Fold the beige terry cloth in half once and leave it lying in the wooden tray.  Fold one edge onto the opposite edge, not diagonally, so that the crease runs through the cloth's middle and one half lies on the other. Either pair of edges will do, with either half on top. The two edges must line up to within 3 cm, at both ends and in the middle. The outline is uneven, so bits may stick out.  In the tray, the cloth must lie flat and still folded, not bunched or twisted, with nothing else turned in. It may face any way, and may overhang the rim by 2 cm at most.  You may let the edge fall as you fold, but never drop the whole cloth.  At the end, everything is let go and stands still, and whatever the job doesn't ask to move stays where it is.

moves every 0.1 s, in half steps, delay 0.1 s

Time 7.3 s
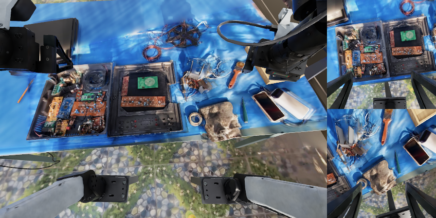C566 R565582314512595528593499464070 L432561305502588547600500496098

R496574518493552485492
R495574514496552480488
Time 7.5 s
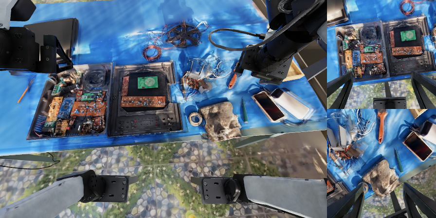C566 R564589315517596522589494455062 L432561305502588547600500496098

R495574512498552478491
R495572509502550476488
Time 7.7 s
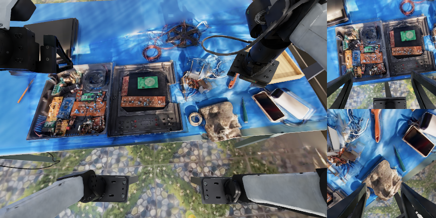C566 R562596316523596517583489445054 L432561305502588547600500496098

R495568507506548473492
R494566503509546471488
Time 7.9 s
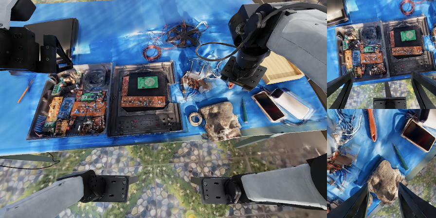C566 R561603317530595513576484437047 L432561305502588547600500496098

R494564503513546469492
R496560498515544467490
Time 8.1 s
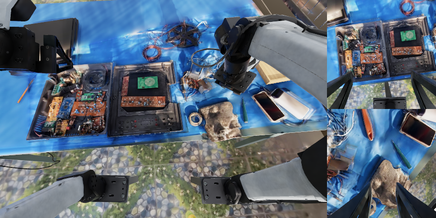C566 R559609317537592510569480430039 L432561305502588547600500496098

R496556496519540466493
R502534500518530474500
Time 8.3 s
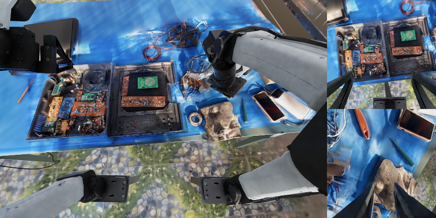C566 R558614316545589508560476424033 L432561305502588547600500496098

R504528500520526476500
R504524502520522476500
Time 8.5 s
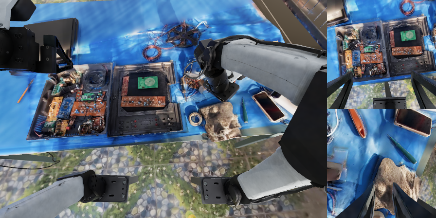C566 R557618316550586507554476419031 L432561305502588547600500496098

R500530498518520476500
R500522498514516481500
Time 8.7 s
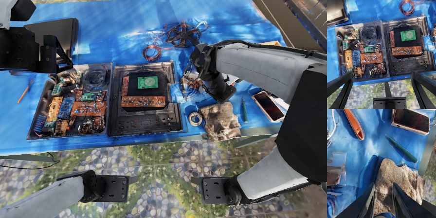C566 R557620315554584508549476416031 L432561305502588547600500496098

R502516500515514483500
R502512502517512484500
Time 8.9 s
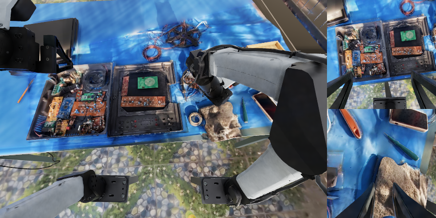C566 R556623315558581507545476414031 L432561305502588547600500496098

R502514500515510485500
R502514500513508485500
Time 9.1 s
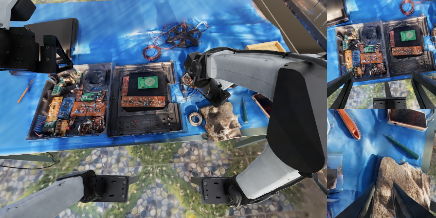C566 R556624314560580508542478412031 L432561305502588547600500496098

R500514500513508485500
R500514500513508485500
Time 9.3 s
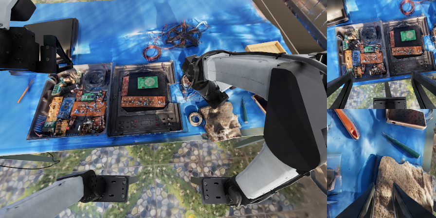C566 R556625314562578509540479411031 L432561305502588547600500496098

R500510500511506487500
R502504504509504489500
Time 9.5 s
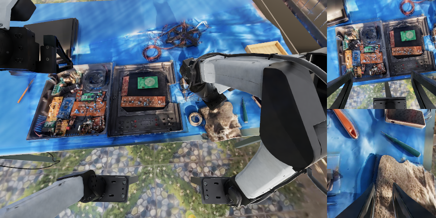C566 R555627314564576509538479410031 L432561305502588547600500496098

R505500506509502491500
R505498506507500493500
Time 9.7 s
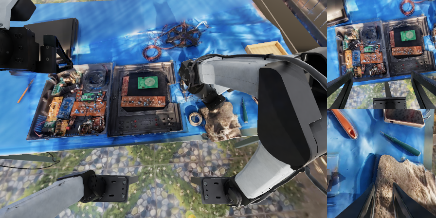C566 R555627313565576509536480409031 L432561305502588547600500496098

R502498504505500493500
R502498504503500494500
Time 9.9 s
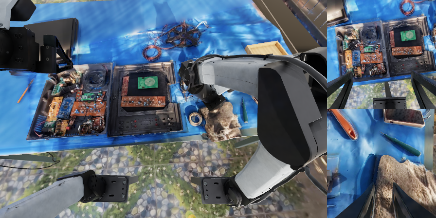C566 R555627314565575510536480409031 L432561305502588547600500496098

R502496504503500494500
R503496506503500494500
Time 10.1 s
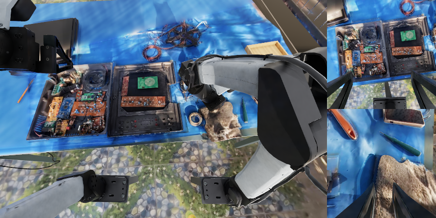C566 R555627314565575510536481409031 L432561305502588547600500496098

R501498506505498493500
R501498506505498493500
R502496504503498494500
R502498504503500494500
R502498504503500494500
R503498506503500494500
R495518510504500496500
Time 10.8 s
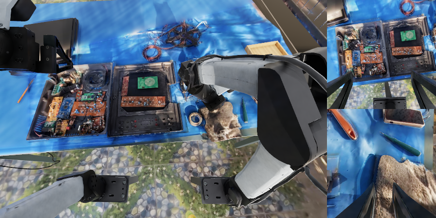C566 R555627313565575510536481409031 L432561305502588547600500496098

R489540517504500496500
R489548513503500494500
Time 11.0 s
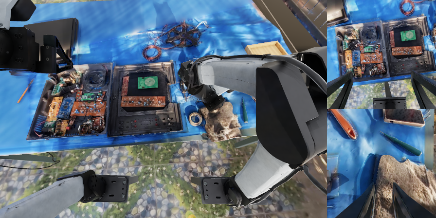C566 R555629314566575510536481409031 L432561305502588547600500496098

R495542509503500494500
R499528506504500496500
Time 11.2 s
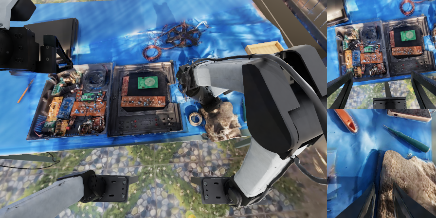C566 R554633315566575509536480409031 L432561305502588547600500496098

R500524504
R500522502
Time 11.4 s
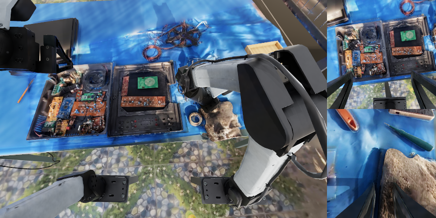C566 R554635315566574510536481409031 L432561305502588547600500496098

R500520500
R498516498502502498469
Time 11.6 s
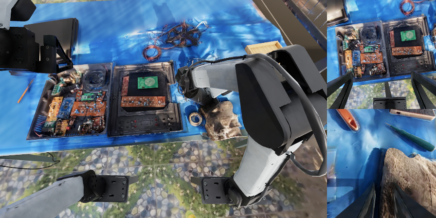C566 R554635316567574511536481409031 L432561305502588547600500496098

R498516496500502498469
R495518494498502502489
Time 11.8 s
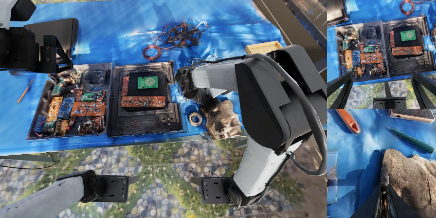C566 R555635316568572512536481408011 L432561305502588547600500496098

R495518494498502502491
R493518493498502502491
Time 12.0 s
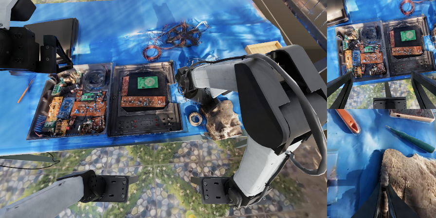C566 R555635316568572512535482408010 L432561305502588547600500496098

R495518492496500502491
R495518492
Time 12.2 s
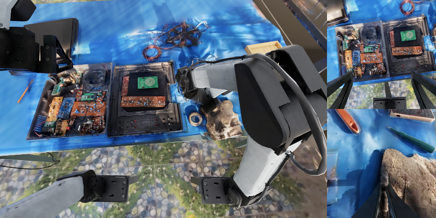C566 R555635316568572512535482408010 L432561305502588547600500496098

R495518492
R502482480498500500491
R509448467
R514412455502500496491
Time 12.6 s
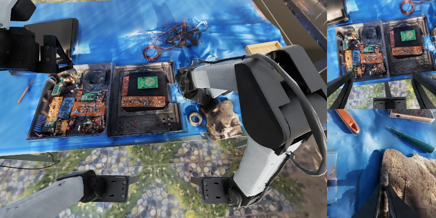C566 R555634315569572511535480408010 L432561305502588547600500496098

R512382459510498495491
R509366463517496492491
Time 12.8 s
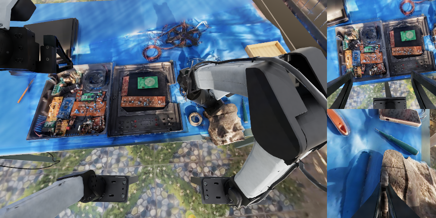C566 R557629309569572508535476409010 L432561305502588547600500496098

R508362459519494488491
R506356475519488486491
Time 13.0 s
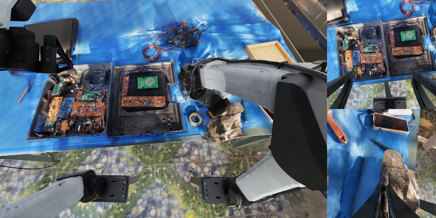C566 R557619305570571509536476410010 L432561305502588547600500496098

R504350498521484486491
R500340522523478488491
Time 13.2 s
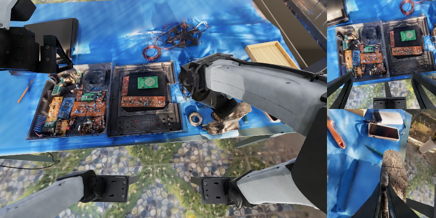C566 R558609301572569511538475411010 L432561305502588547600500496098

R497332534525472488491
R501376528519478488491
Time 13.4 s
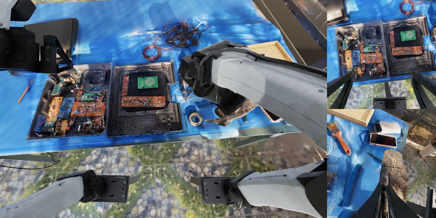C566 R557598302572567516541477412010 L432561305502588547600500496098

R504422520515484491491
R505458512509492491491
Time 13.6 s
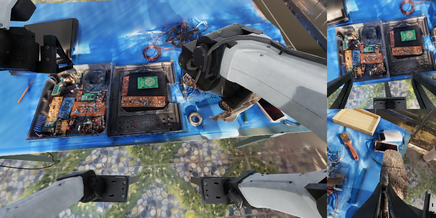C566 R557590303572565523545480413010 L432561305502588547600500496098

R503464510507494493491
R503466510510494495491
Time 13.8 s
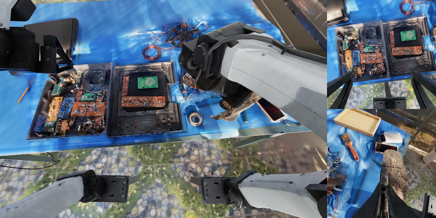C566 R557590304573565523546480413010 L432561305502588547600500496098

R503466510510494495491
R503466510510494495491
